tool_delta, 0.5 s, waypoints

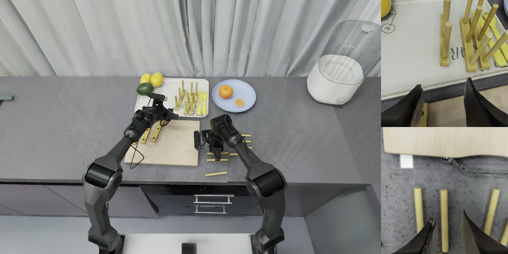R 79 890 484, -4 99 10, -3 -10 99, 24. L -128 836 649, 25 68 69, 95 -2 -32, 39. Camera 942, -2 83 56, 100 3 0

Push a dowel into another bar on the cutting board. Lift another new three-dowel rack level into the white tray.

R499499500501499500499 L398475438503505500501
